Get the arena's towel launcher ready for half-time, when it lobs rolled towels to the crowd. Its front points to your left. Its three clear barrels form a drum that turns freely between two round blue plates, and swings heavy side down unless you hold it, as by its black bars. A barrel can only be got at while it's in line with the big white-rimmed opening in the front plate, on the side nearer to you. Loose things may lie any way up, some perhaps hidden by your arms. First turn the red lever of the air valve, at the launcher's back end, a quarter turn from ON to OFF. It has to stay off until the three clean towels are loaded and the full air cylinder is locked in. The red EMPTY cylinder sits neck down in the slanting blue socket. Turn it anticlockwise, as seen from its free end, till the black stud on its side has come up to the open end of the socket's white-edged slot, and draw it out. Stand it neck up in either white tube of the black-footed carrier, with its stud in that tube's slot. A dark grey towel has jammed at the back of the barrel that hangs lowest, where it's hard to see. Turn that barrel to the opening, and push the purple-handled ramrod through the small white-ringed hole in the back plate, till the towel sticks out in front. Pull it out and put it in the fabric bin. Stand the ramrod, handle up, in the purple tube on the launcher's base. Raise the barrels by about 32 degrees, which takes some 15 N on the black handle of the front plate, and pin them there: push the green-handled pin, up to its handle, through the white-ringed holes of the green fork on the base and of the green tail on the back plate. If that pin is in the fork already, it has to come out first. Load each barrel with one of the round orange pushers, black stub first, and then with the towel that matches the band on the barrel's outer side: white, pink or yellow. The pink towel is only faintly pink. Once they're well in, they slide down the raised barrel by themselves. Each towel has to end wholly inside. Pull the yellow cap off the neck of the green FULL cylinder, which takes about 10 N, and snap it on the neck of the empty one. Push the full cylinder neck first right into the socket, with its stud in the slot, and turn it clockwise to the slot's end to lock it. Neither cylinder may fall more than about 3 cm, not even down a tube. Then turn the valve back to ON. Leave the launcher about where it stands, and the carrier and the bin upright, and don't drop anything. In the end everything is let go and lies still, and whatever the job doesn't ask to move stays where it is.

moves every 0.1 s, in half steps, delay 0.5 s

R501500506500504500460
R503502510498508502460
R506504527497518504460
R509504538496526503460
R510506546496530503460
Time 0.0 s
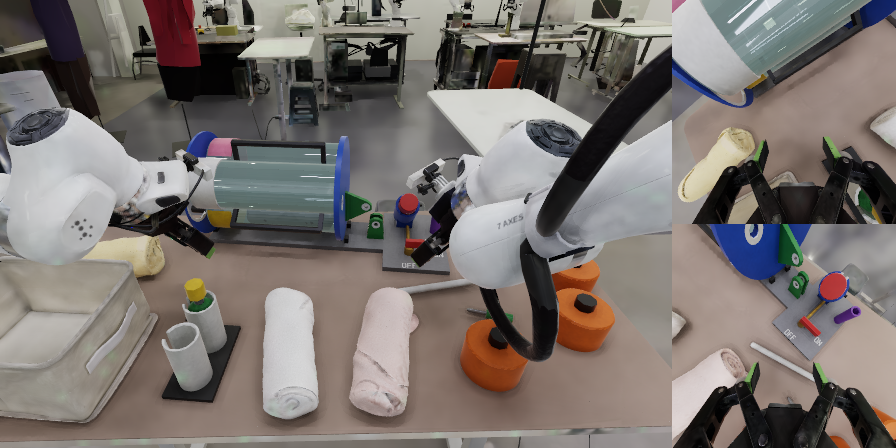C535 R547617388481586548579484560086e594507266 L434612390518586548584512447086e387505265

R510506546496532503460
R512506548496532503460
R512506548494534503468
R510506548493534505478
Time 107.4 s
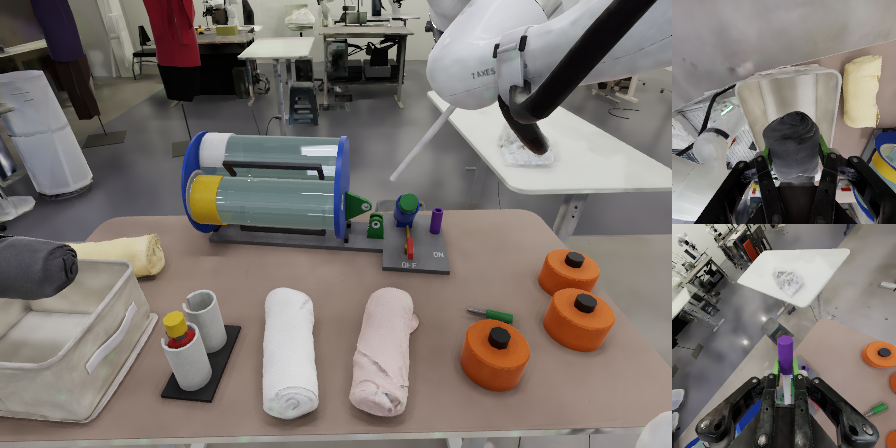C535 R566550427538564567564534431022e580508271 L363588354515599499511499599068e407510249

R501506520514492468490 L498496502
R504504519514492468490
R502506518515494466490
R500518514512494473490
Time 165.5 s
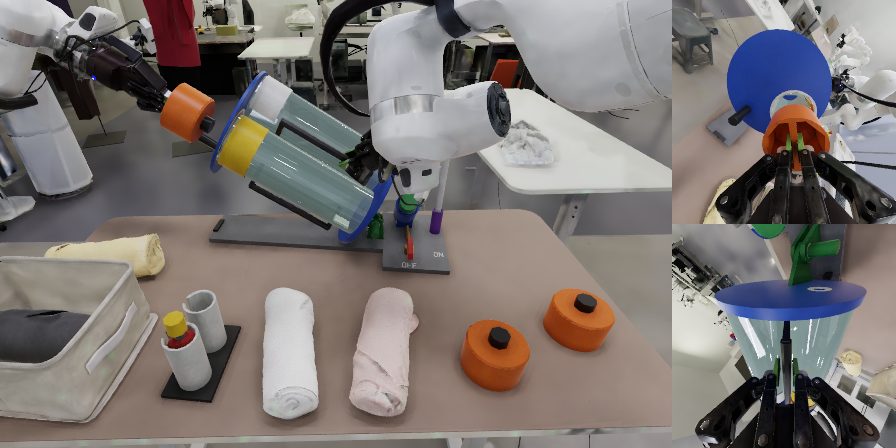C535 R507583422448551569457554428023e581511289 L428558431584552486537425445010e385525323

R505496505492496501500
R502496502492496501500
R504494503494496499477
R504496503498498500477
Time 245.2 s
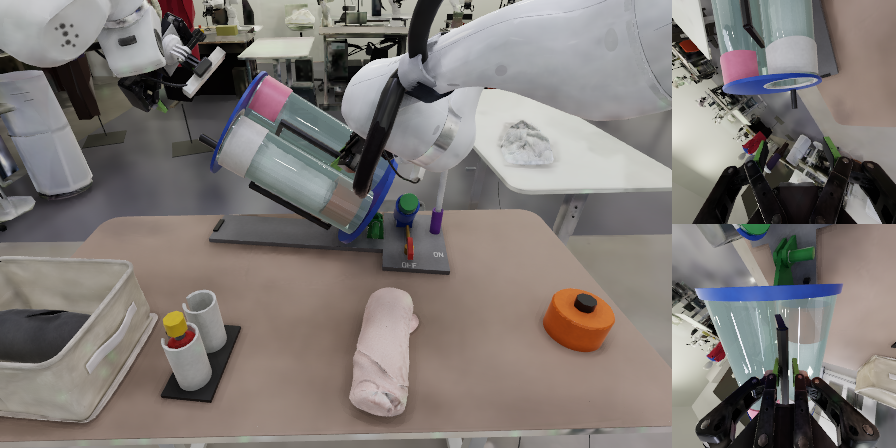C535 R502585420452569554463541416023e582511288 L432546419496572570453560435086e391505264

R487522494506504499500
R488518496506504501500
R490518497
R494512497502502500500
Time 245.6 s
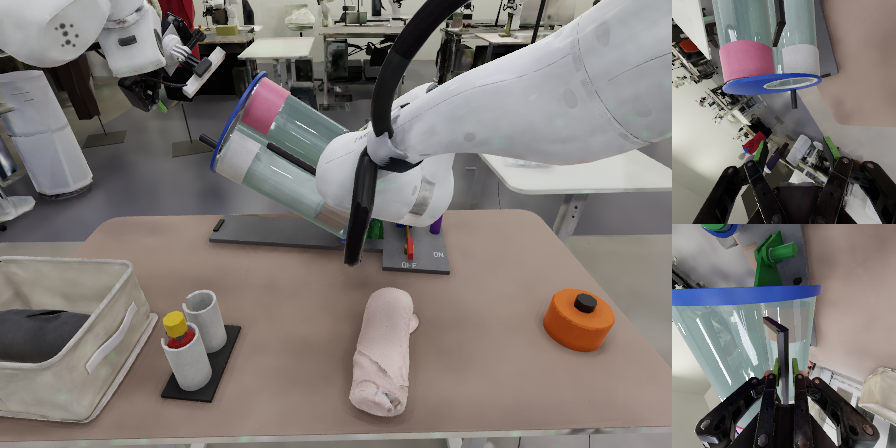C535 R496593415456564563459549423023e577512289 L432546419496572570453560435086e391505264

R494510497
R490512497504502499500
R490514497
R490512497504502501500
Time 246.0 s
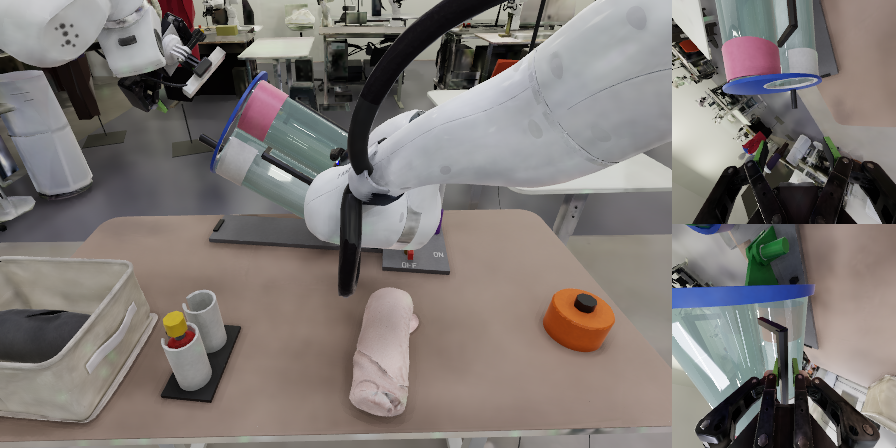C535 R494598414458561567458552426023e573514291 L432546419496572570453560435086e391505264

R494506497
hold
hold
hold
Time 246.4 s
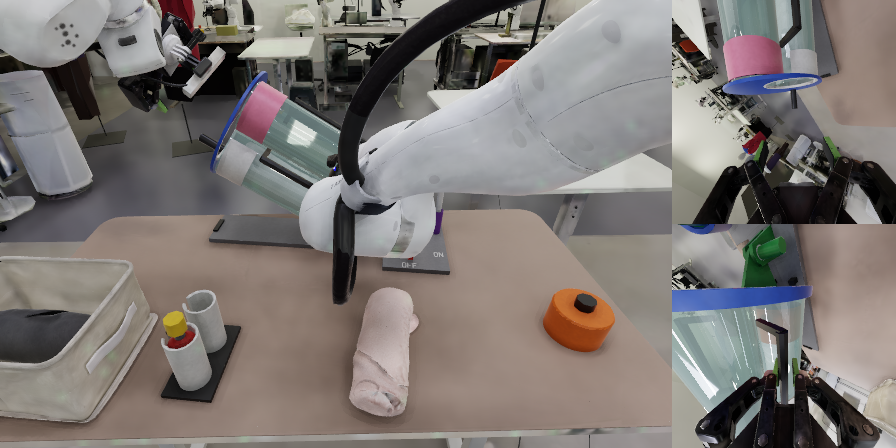C535 R493600415460560569457554428023e570514292 L432546419496572570453560435086e391505264

hold
hold
R498500498498500500513
R498500498498500500513
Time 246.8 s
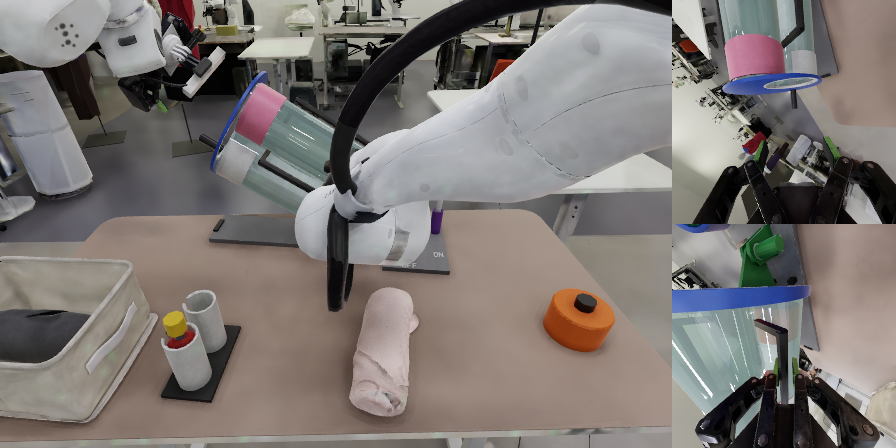C535 R492601415460559570457555429023e569515292 L432546419496572570453560435086e391505264

R500498498500500500510
R505498505
hold
hold
hold
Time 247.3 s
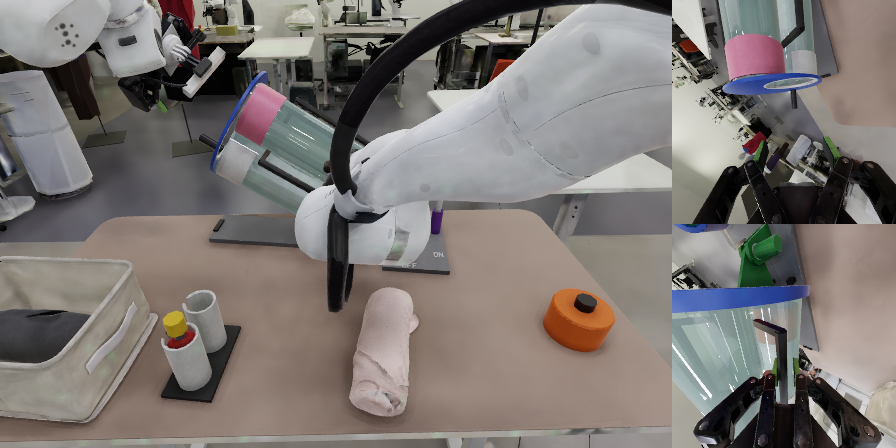C535 R492601414460559570457555428030e569515292 L432546419496572570453560435086e391505264

hold
hold
hold
R503496492
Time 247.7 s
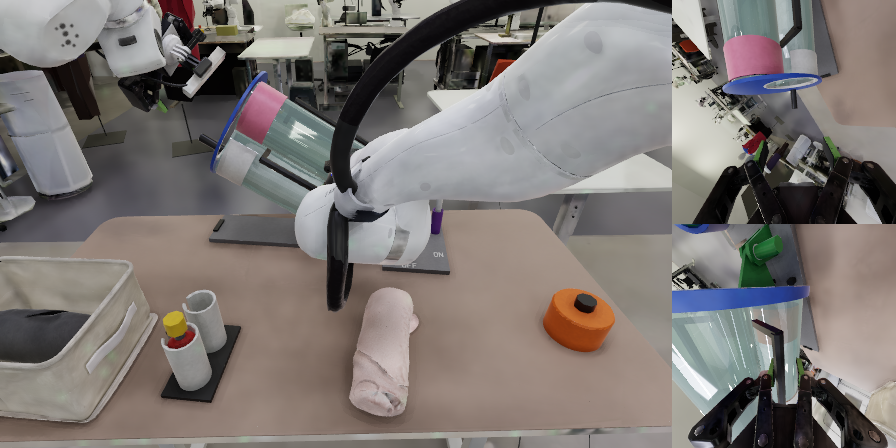C535 R492601414460559570457555428036e569515292 L432546419496572570453560435086e391505264

R508490485
R521474464
R535460450
R548468444498498500524
R553484451496498497524
R555496467499498496521
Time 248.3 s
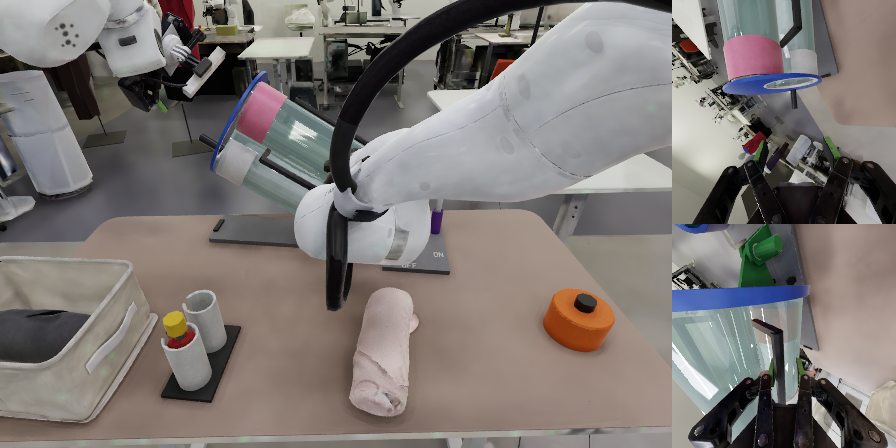C535 R492600414460559570456555429036e570515291 L432546419496572570453560435086e391505264

R550500470499498496511
R558508472498496498500
R570516471499496496500
R541508477
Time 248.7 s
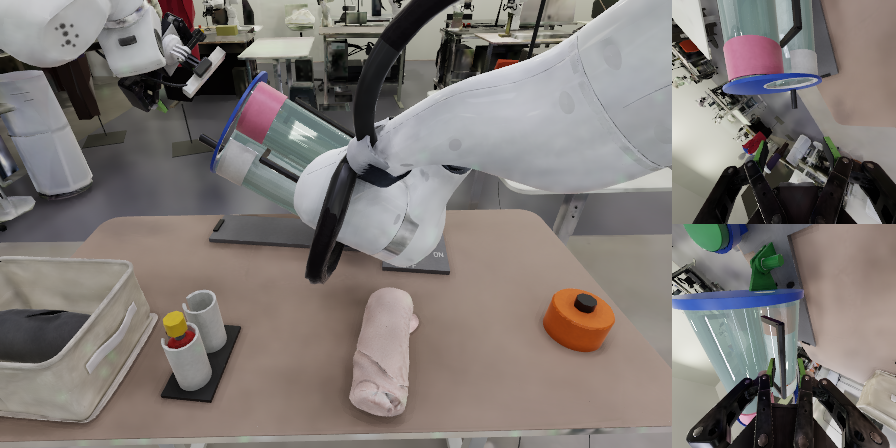C535 R500594405459559570457555428044e578510284 L432546419496572570453560435086e391505264

R537506479498498498500
R547508480
R570512471498496498500
R543504478
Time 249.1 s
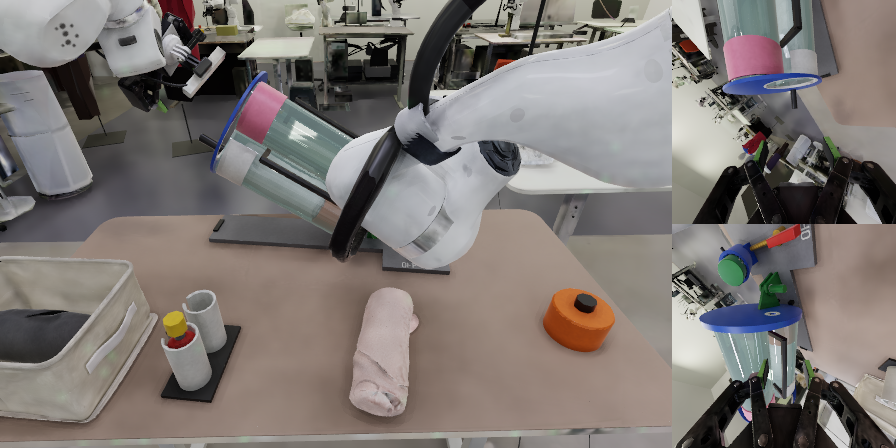C535 R512595399460561568459555427060e588508280 L432546419496572570453560435086e391505264

R539508479498496498500
R547512480499496496500
R570514471497496496500
R543504480
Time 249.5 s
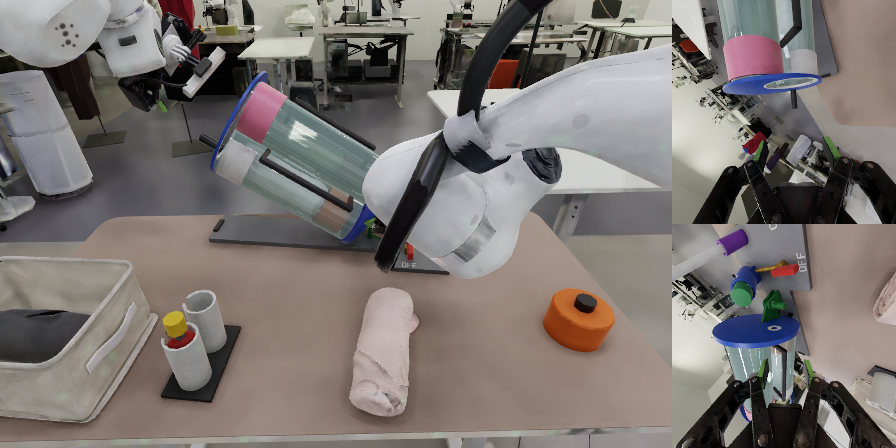C535 R522597395460562567461555426060e597508277 L432546419496572570453560435086e391505264

R539506481500496498500e532506472
R547512478500496498500e533508468
R571514469498496498500
R543504478
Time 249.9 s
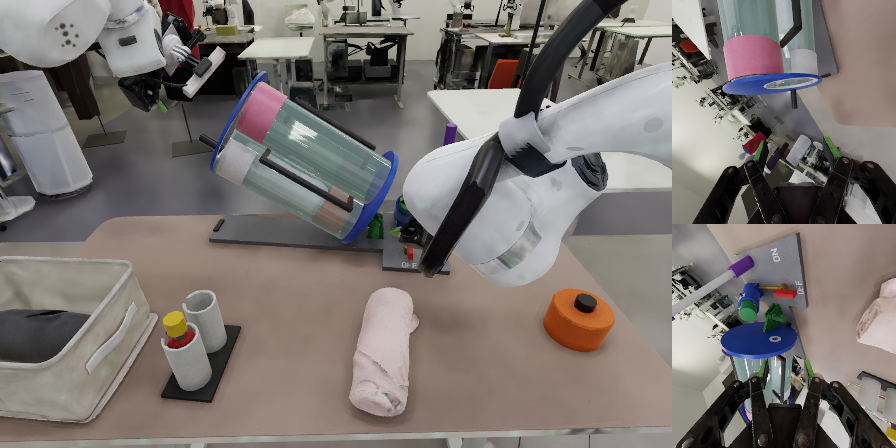C535 R533599391460564566464555425060e607508272 L432546419496572570453560435086e391505264

R539506483498496498500
R547510480499496496500
R570512471499496496500e504512428
R541502477e497508447
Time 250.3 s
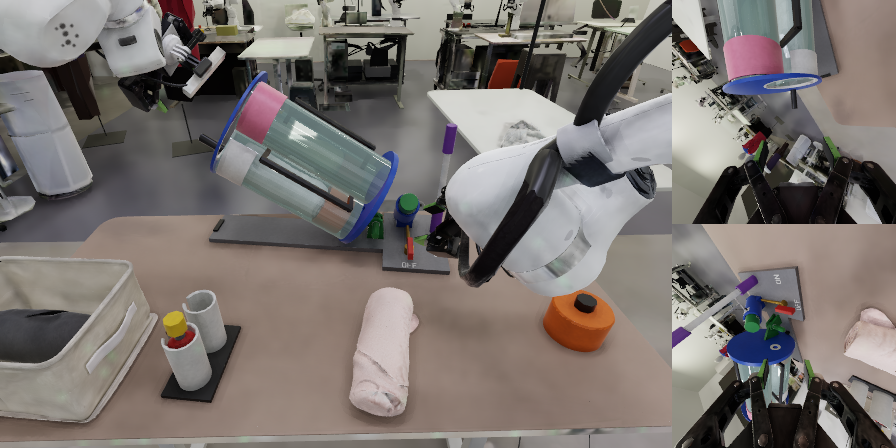C535 R544601386459565564466555423060e614510265 L432546419496572570453560435086e391505264

R537506481498496498500
R549512480499496496500
R572514471499496496500
R539504479
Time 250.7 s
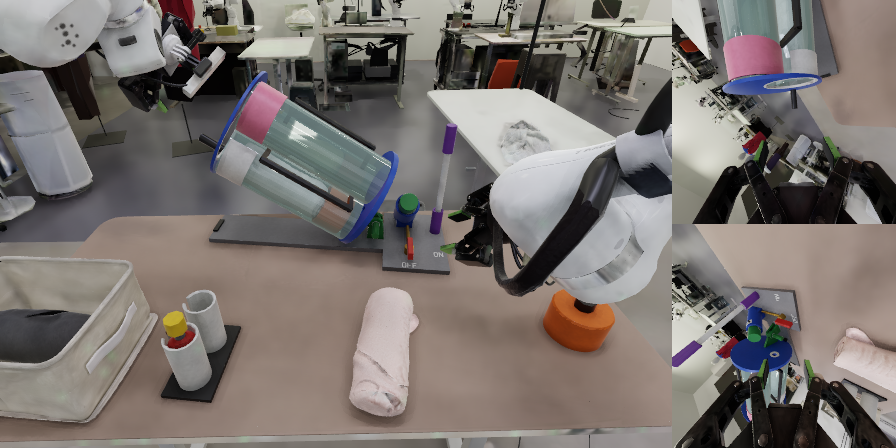C535 R555603382459567562469554422060e619512255 L432546419496572570453560435086e391505264

R537508481497492496500
R549512478495488491500
R556510477495492491500e454508451
R541504479494486487500e444502464
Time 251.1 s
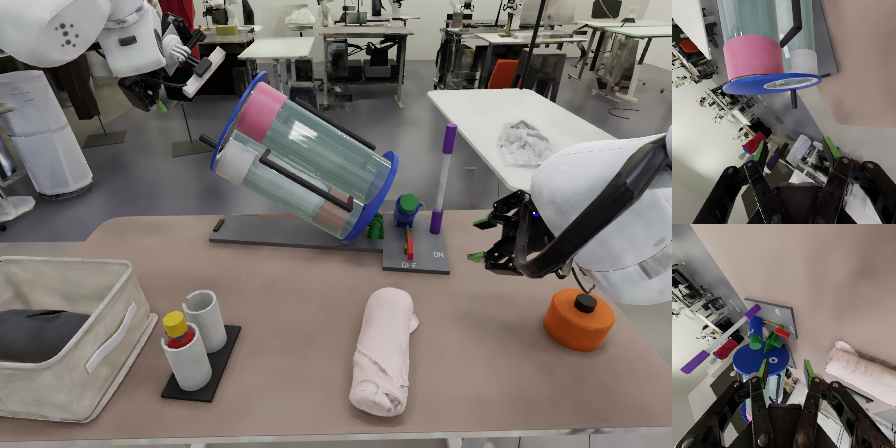C535 R565605378459568561471554421060e618514244 L432546419496572570453560435086e391505264

R533510482489478480500
R545510484485474478500
R543506484485474476500
R536508485485474476500
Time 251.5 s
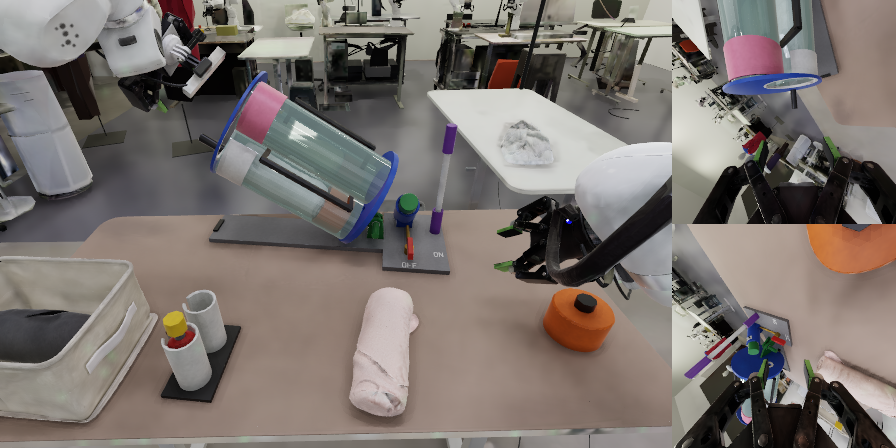C535 R575606374459571557478553418060e615517235 L432546419496572570453560435086e391505264

R541508483485474476500
R543506484485474478500
R541508483485476476500
R540508485487474476500
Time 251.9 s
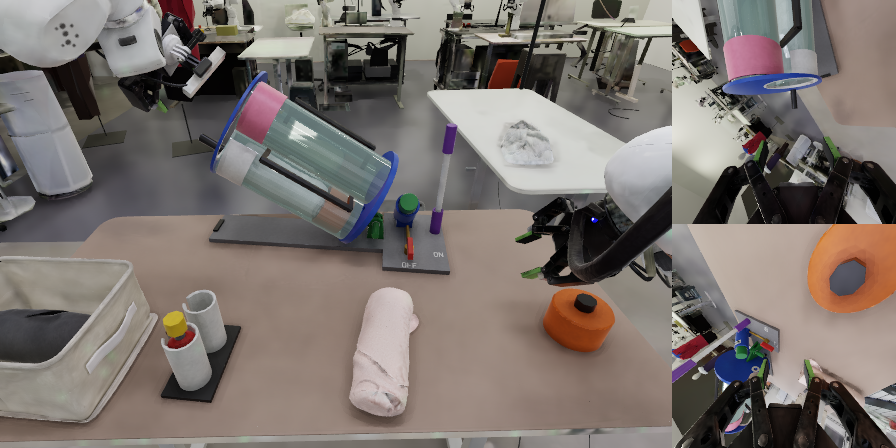C535 R583608370461580545498548413060e605516231 L432546419496572570453560435086e391505264

R541508483487474476500
R541506481485474478500
R541506483485474476500
R538506487487476478500
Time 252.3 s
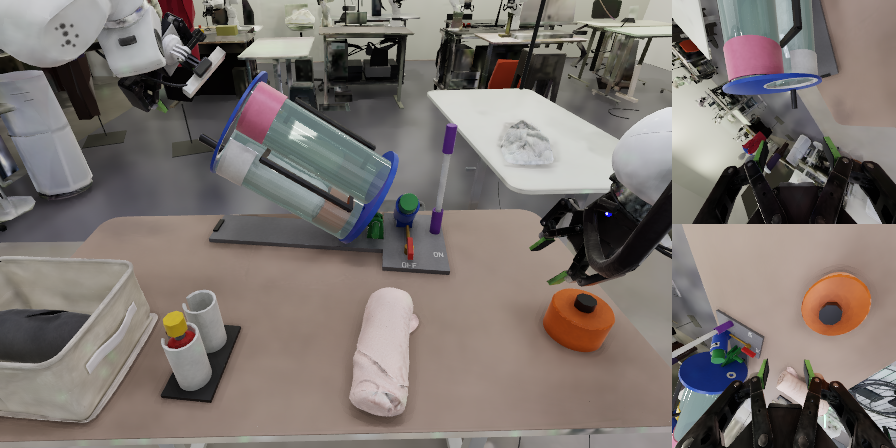C535 R591610367468590529523537410060e601514235 L432546419496572570453560435086e391505264

R534506486489480480500
R526504489492484485500
R521504493494488487500
R519504493493490491500
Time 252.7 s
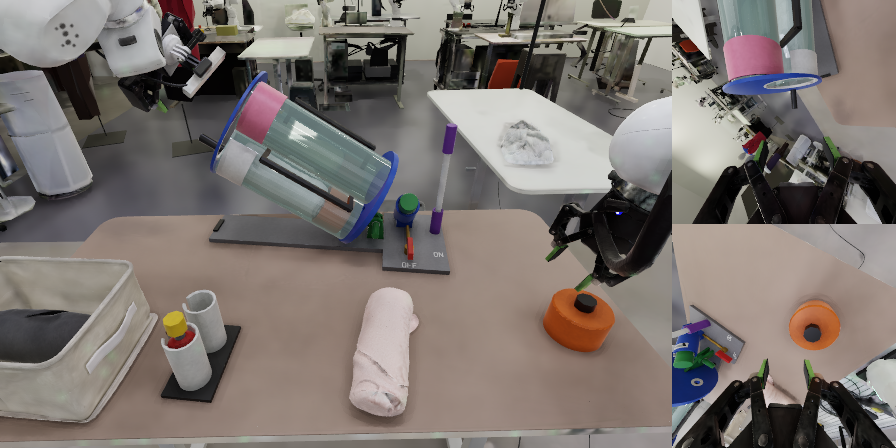C535 R599611363480597515546523414060e598512240 L432546419496572570453560435086e391505264

R517502492493490491500
R515500494495490491500
R511502493497492492500
R513502494497494494500
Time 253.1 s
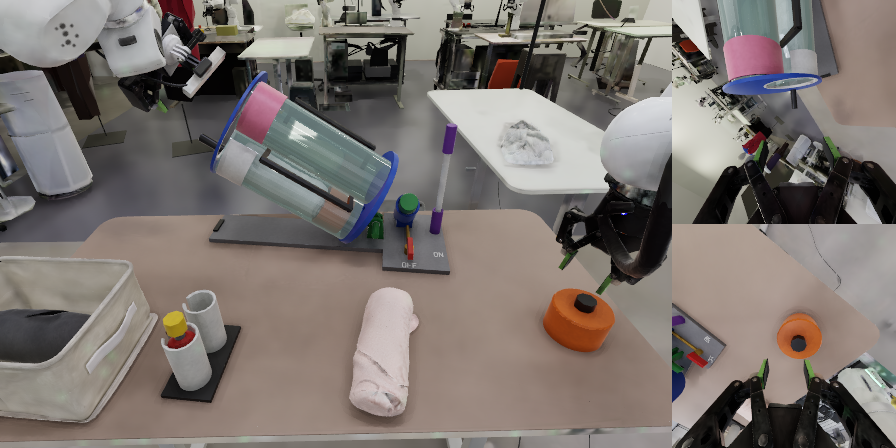C535 R605612361491599506559510420060e597511244 L432546419496572570453560435086e391505264

R513504494495492493500
R508502497497496496500
hold
hold
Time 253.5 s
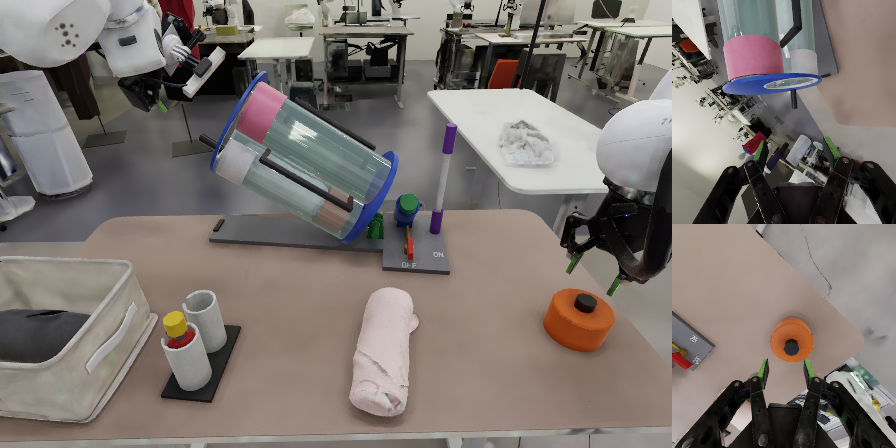C535 R608613360497600502565504424060e597510245 L432546419496572570453560435086e391505264

hold
hold
R502508498
R504516499500498500500
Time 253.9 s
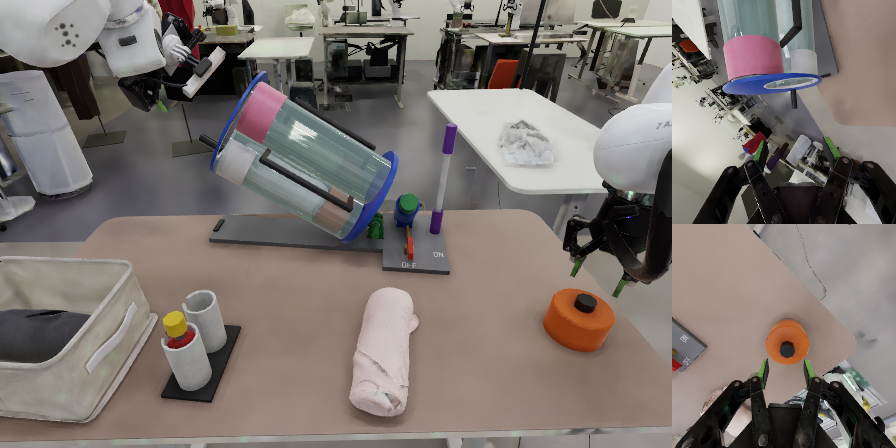C535 R610613359500600500568500427060e597510246 L432546419496572570453560435086e391505264

R506530503
R505536505
R504532503
R502524502
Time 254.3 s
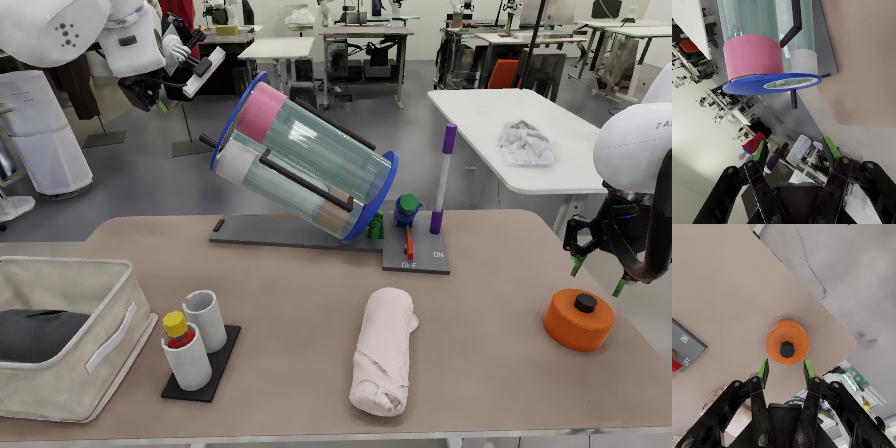C535 R610613359500600500568500426060e596510246 L432546419496572570453560435086e391505264

R502518500
R504518503
R504516503
R502516502
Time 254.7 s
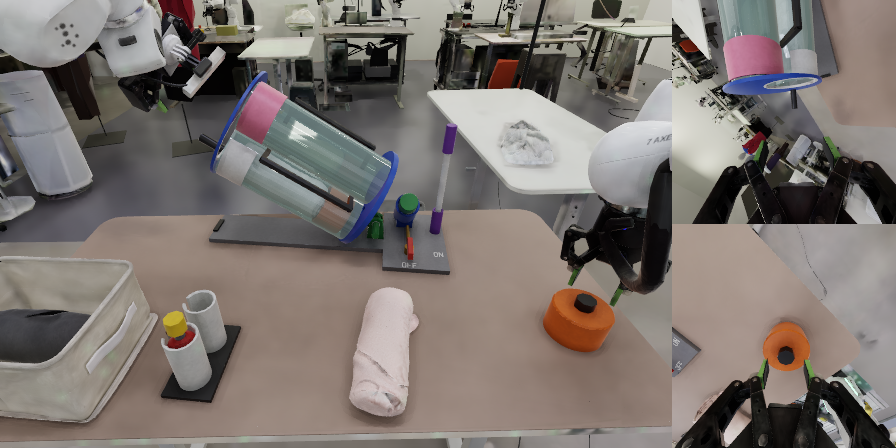C535 R611619359500600500568500427060e597509249 L432546419496572570453560435086e391505264

R500516500
R502514500
R502508502500498498460
R502504502500498498460
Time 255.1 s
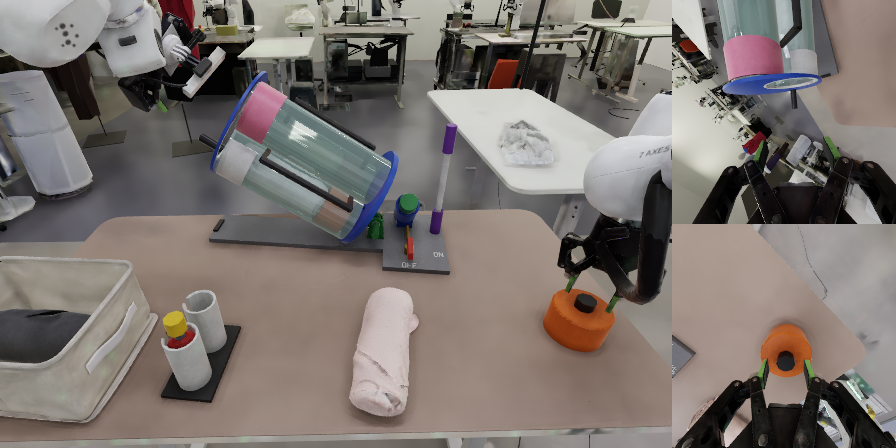C535 R611623359500600500568500427060e597509251 L432546419496572570453560435086e391505264

R500502502500500500460
R500500500500500500460
R500500500500500500464
R500500500500500500467
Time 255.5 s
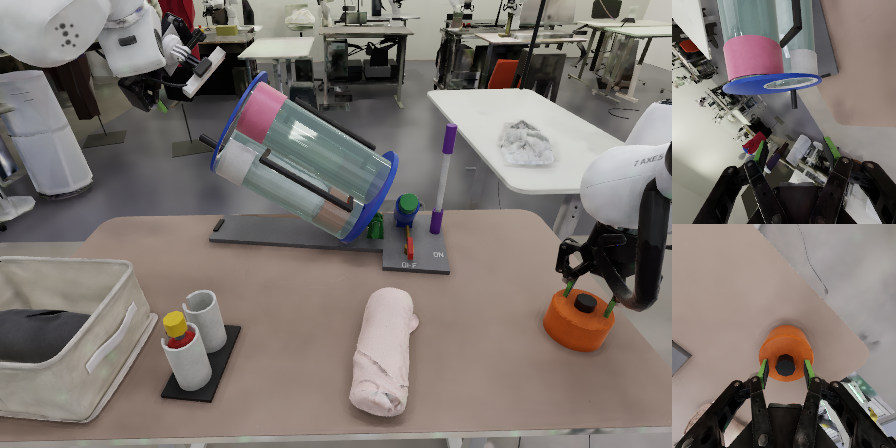C535 R611626359500600500568500427058e597508252 L432546419496572570453560435086e391505264

R500500500500500500467
R500500500500500500467
hold
hold
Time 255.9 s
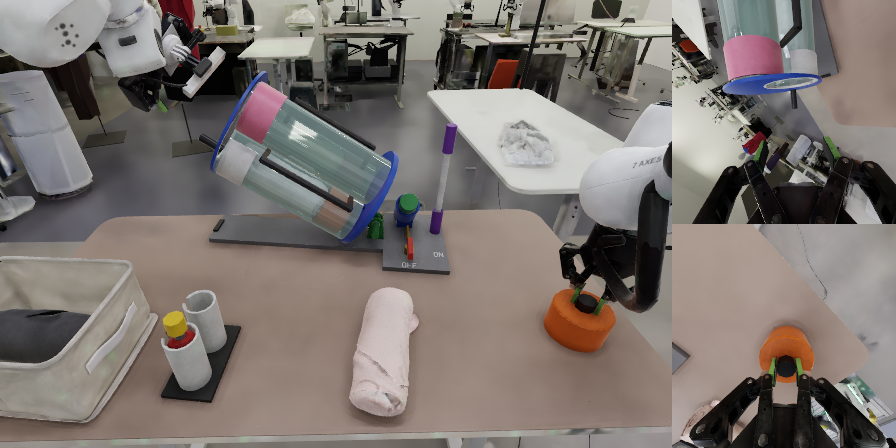C535 R611626359501600500569499427033e597508253 L432546419496572570453560435086e391505264

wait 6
R500492500 L502500498496498497460
R500484500 L507502495493496493460
R500456500 L516504484484494486460
R500434498 L521506477476492481461
R496422497498502502490 L524506475474494480471
R490426497 L523504479478494481481
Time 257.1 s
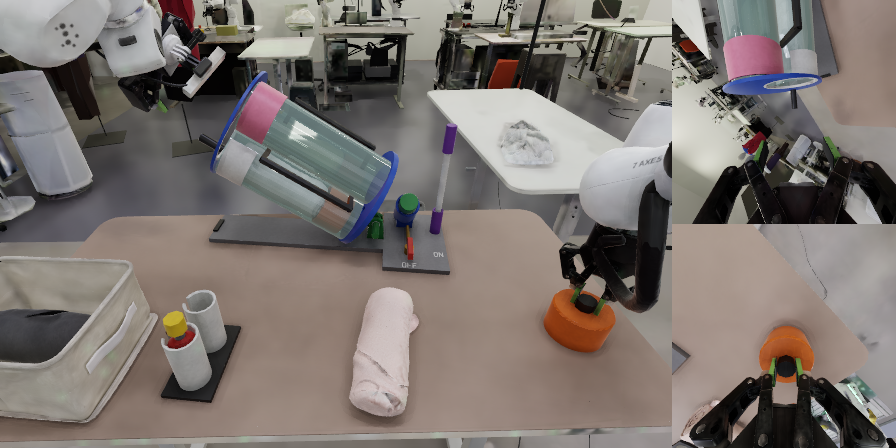C535 R611626359501600500569500427033e597509252 L432546419496572569454560435085e391505264

R488440500497500504490 L519506480482494483491
R472446500496504514490 L521506479480492483500
R456450498495508522490 L526506475475492478500
R464462499496506518490 L519504482482496483500
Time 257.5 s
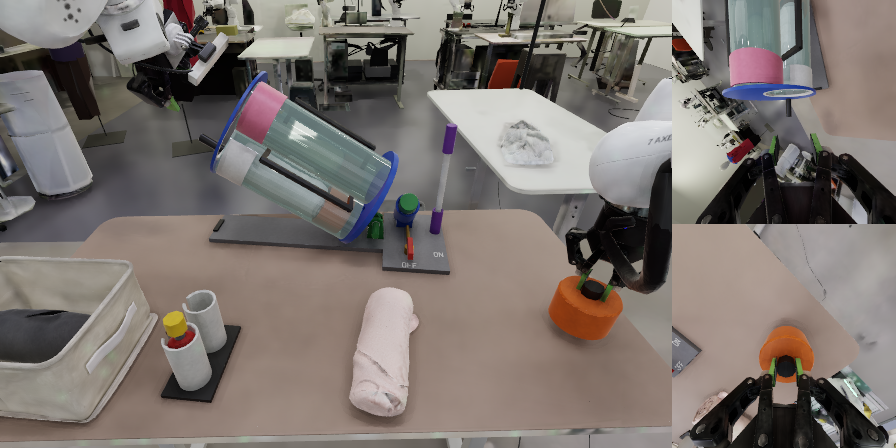C535 R611616360501600500569500427033e597509248 L436547415501580560463556426048e391505266

R458472500495506520490 L516502484484494486500
R441476500495510525490 L522506475478492481500
R447476501495508522490 L521504479480494483500
R449476501495508522490 L516502484482494483500
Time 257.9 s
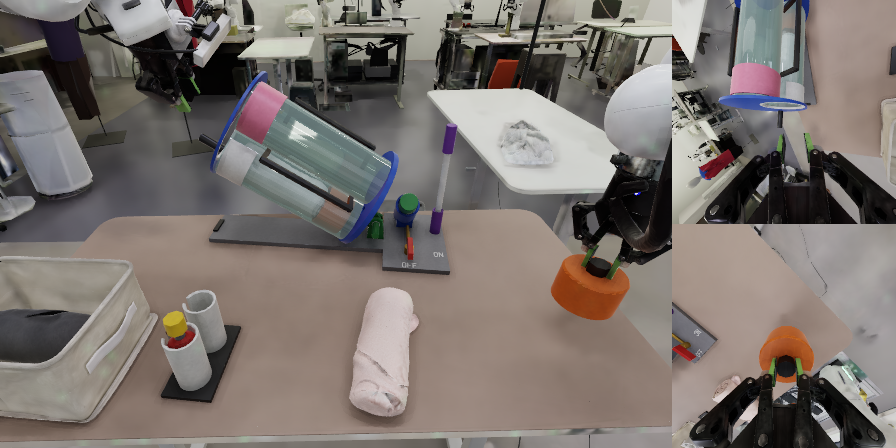C535 R607604360494600498567502425033e597510244 L440548411509588547475548416034e391505269

R439474502494510529490 L525506477478492481500
R449476503495508524490 L521502481482494485500
R451474502495508522490 L517502482482494485500
R439472500494510527490 L524504475479492479500
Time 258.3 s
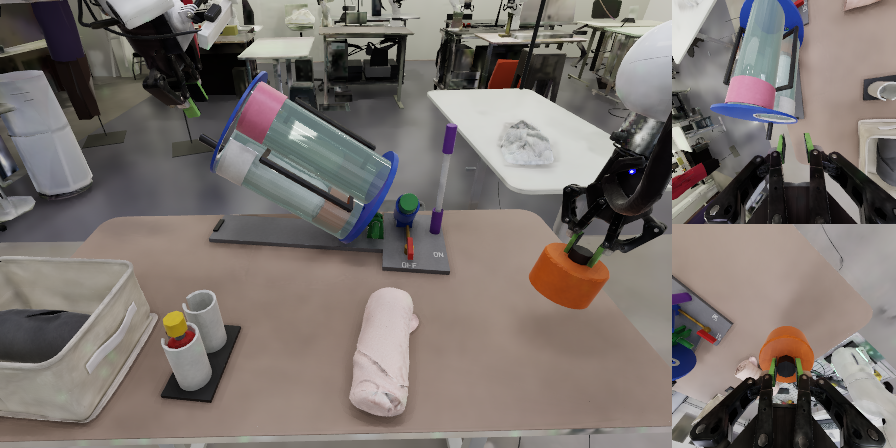C535 R597597359479598496561510421033e599510245 L444549407519592535484538409034e391505271

R449474501495508524490 L519504480482496483500
R451476502495508522490 L519504482482494485500
R439472502494510527490 L525504477478492481500
R449474501497508524490 L519502482482494483500
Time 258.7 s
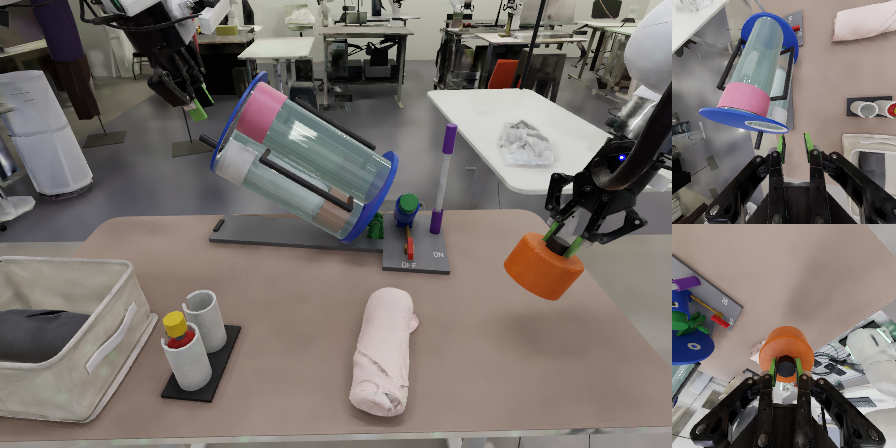C535 R587593360463593494553516417033e600510246 L448550403528593524493527404034e391505274

R451476502497508522490 L517502482482494483500
R437470500494510527490 L526502475478492481500
R448476499495508524490 L519502480482496483500
R453476502497508524490 L517504482482494483500
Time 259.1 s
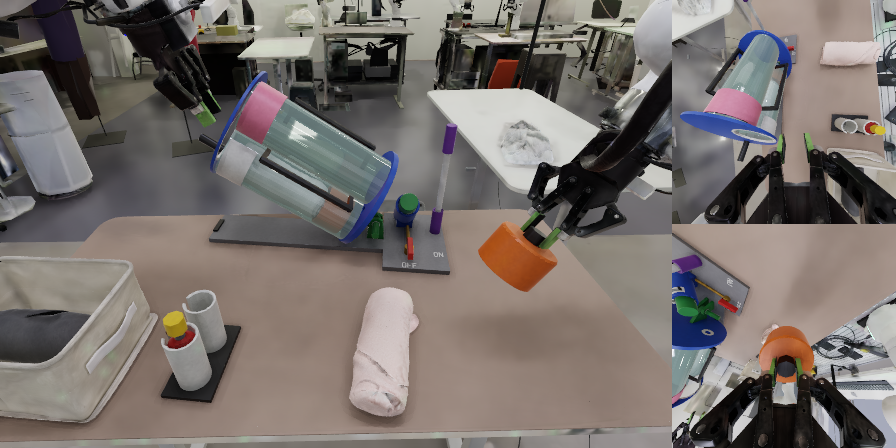C535 R575588360446584493544521413033e601510246 L453552398539591513501513401034e391505276

R441468502496510528490 L524502475479492479500
R447474501497508524490 L519504480482494483500
R451478502497510522490 L519504480482494485500
R443470502494512527490 L523502477478492481500
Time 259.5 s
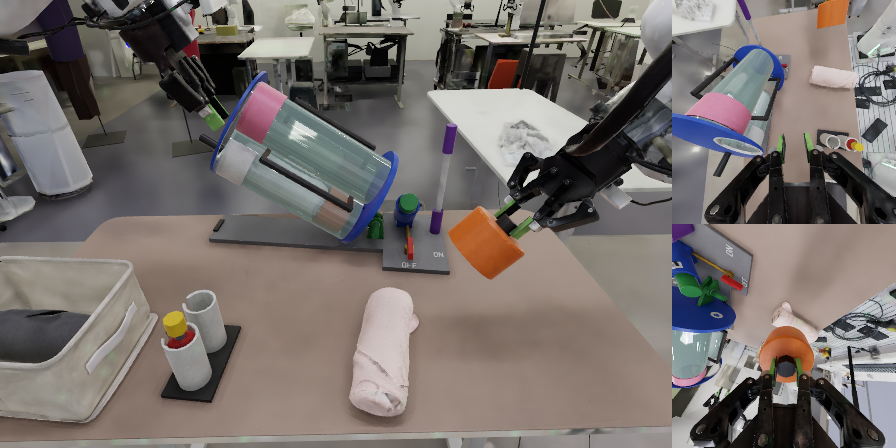C535 R564582360432573494534524409033e603510246 L457552394550587502506499400034e391505278

R449476501497508522490 L519504480482494483500
R449476503497508522490 L517504482484494484500
R441468504494512527490 L523500477478492481500
R449476501497510524490 L519504480482494483500
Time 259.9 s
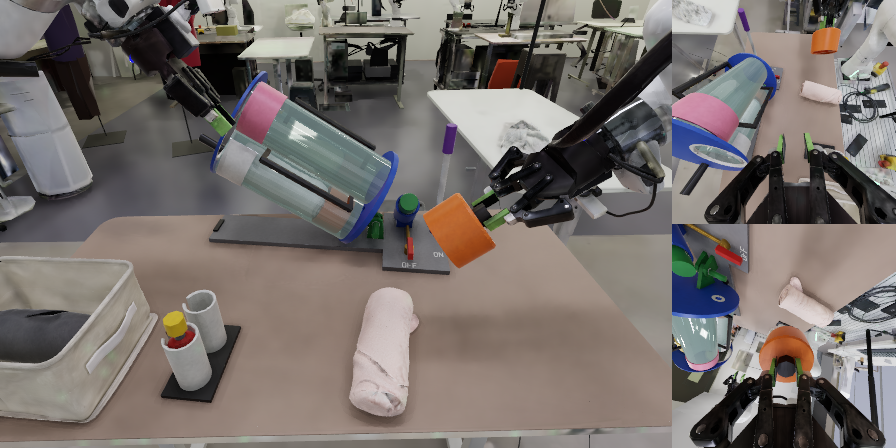C535 R554577360420560497524526406033e604511246 L461553390560580494510484402034e391505279

R451478502497510522490 L517504480482494483500
R443468502496512528490 L523498477479492479500
R449476501497510522490 L517504480482494483500
R449478503497510520490 L517504480484494484500
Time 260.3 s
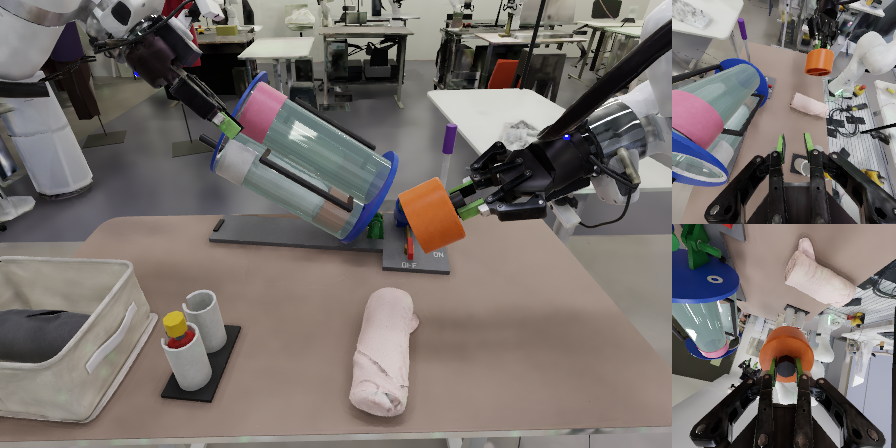C535 R543572361411545500513525404033e606511245 L465554386570570486512469406034e390505279

R445466505496512528490 L524498475480492481500
R449476501497510522490 L517502478482494483500
R451480502497510522490 L519502478480492481500
R449468505497510526490 L524498475477490477500
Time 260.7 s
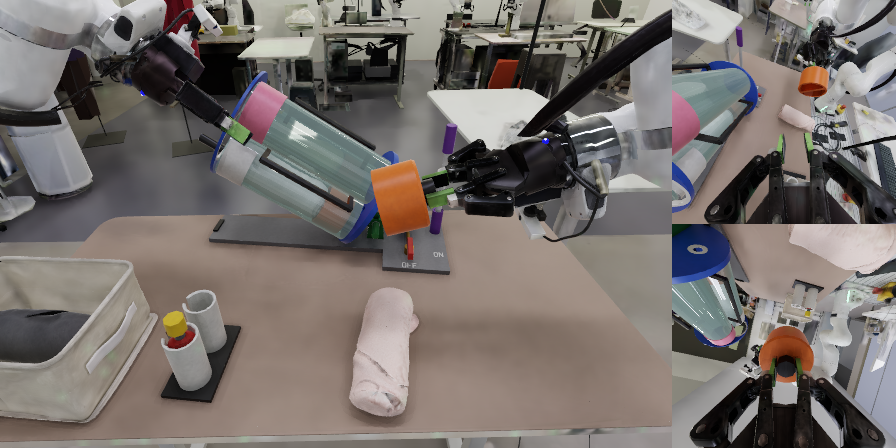C535 R532567361404529505501522403033e607512244 L469555383579558481512454412034e390505279

R459482503498508518490 L517506480484494484500
R477492505499506508490 L517502480484494486500
R487484504501506510490 L523494477477492479500
R488490500501504506490 L528506470473490474500
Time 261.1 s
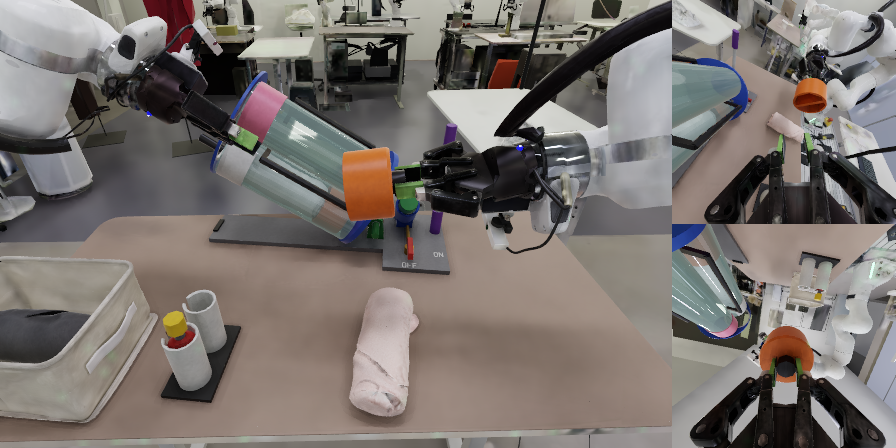C535 R521562361401513511491518402033e609512244 L473556379586545478510441420034e390505279

R494498499 L522506475479490479500
R502496502 L517498482484494484500
L512498485487494488500
L510500487487496488500
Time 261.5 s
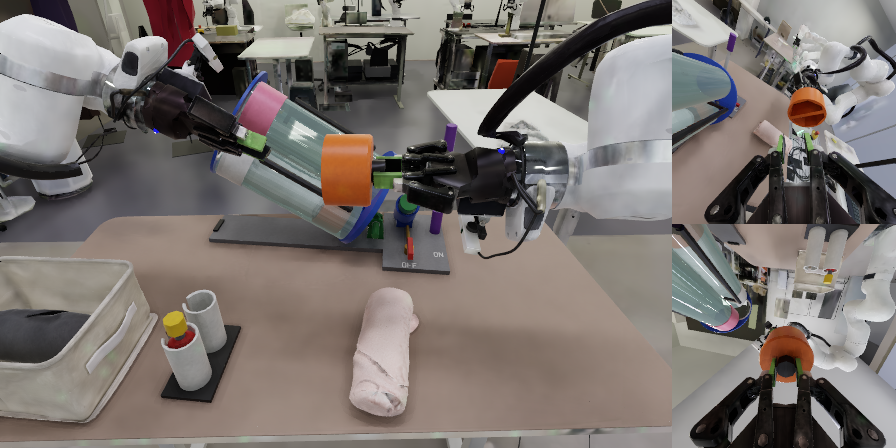C535 R514558361401502516485514402033e609512245 L478556375593530477505429430034e389505278

L510498489489496490500
L510498489489496490500
L507498491493496493500
L508500489493496493500
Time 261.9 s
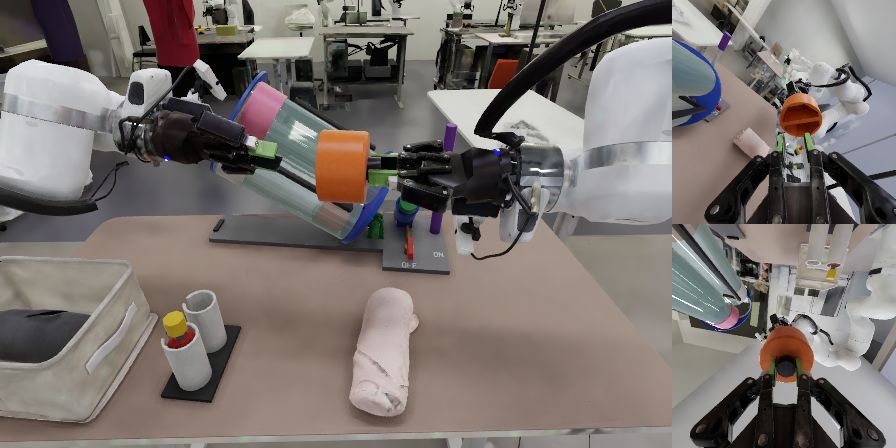C535 R513558361401500517484514402033e610512245 L482557370597513479498419441034e389505276

L507500491493496493500
L505500495495498495500
hold
L500496500
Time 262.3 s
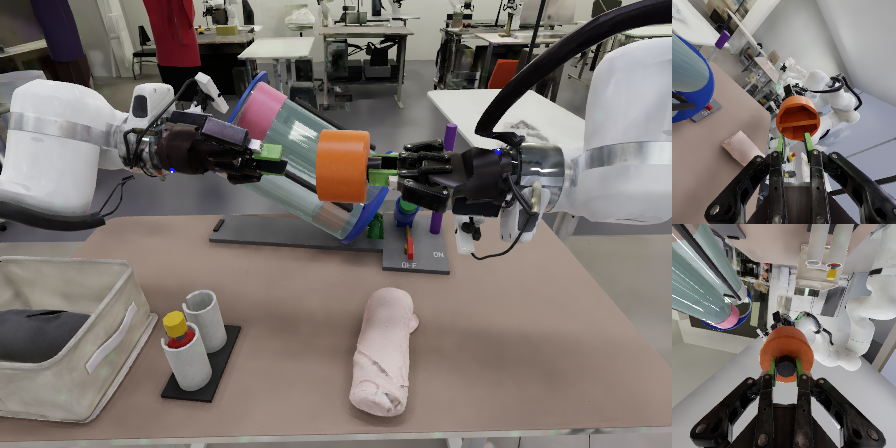C535 R513558361401501517483515402033e609512245 L484558368598505481494415448034e389505276

hold
hold
L498498498510500497500
L498498500521500497500
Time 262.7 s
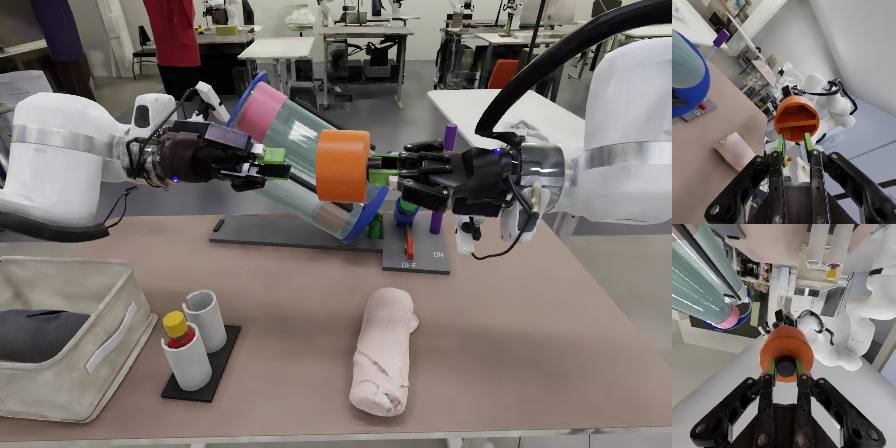C535 R513558361401501517483515402033e609512245 L485558367598501482492413451034e388505276

L500500498543500492500
L500502498562500488500
L500504500572500488500
L500502500579500486500
L502500500575500486500
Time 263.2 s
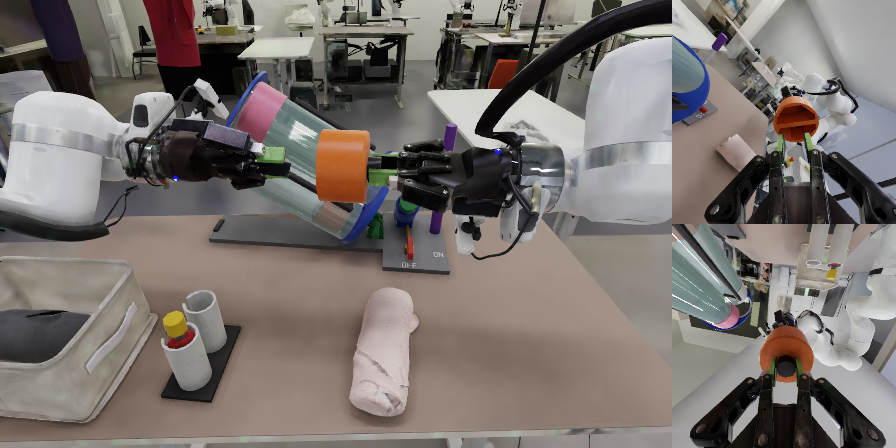C535 R513558361401500517483515402033e609512245 L485557367598501482491416446034e388505275

L502502498568502487500
L502502500547500492500
L500502500527500496500
L504502499517500496500
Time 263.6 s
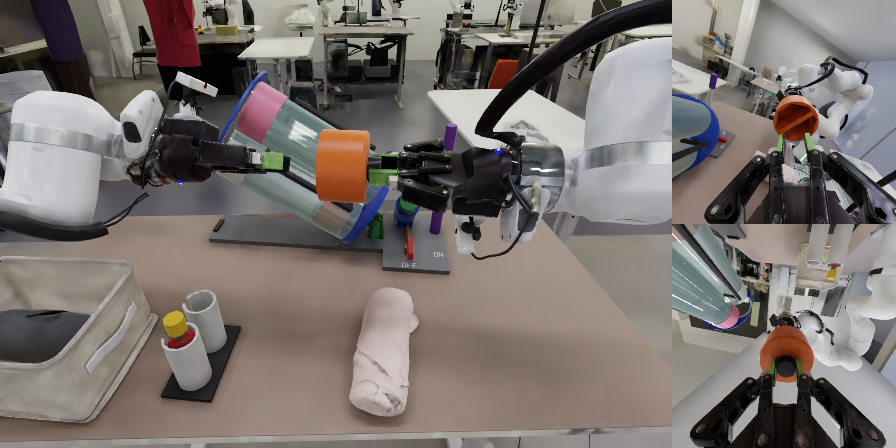C535 R513558361401500517483515402033e609512245 L485557367598501482485452413034e388505275

L506500497512500498500
L517500496519500496500
L523498497527498496500
L527498494531498494500
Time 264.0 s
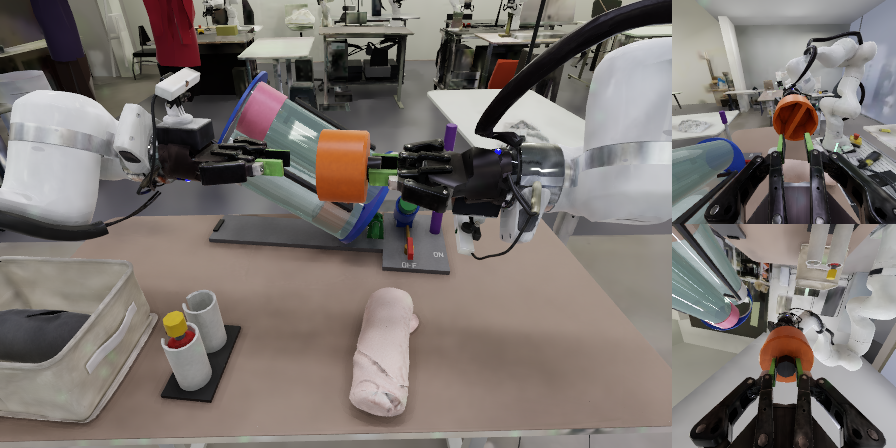C535 R513558361401500517483515402033e609512245 L485557367598501482482494402034e388505275

L527498494535498495500
L527500494535498493500
L527500494533498492500
L529500494529498494500
